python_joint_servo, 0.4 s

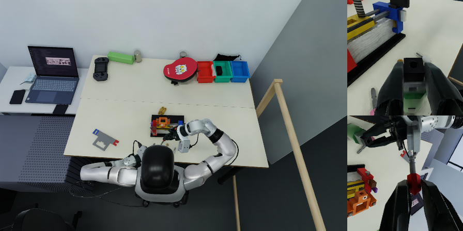R joints -76 -69 43 -17 20 -49 65, 183 -14 273, -8 73 -68, -32 63 71, 14. L joints -12 80 -73 -37 -36 -21 9, 185 44 89, 55 -80 -25, -83 -57 0, 20. Camera -155 -40 1126, 48 0 -88, 3 -100 2
right.servo_j([-1.329, -1.207, 0.756, -0.289, 0.354, -0.860, 1.131])
right.gripper.move(0.014)
left.servo_j([-0.203, 1.404, -1.275, -0.650, -0.624, -0.365, 0.162])
left.gripper.move(0.020)

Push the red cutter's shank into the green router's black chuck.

right.servo_j([-1.366, -0.980, 0.793, -0.399, 0.024, -0.865, 1.130])
right.gripper.move(0.000)
left.gripper.move(0.000)
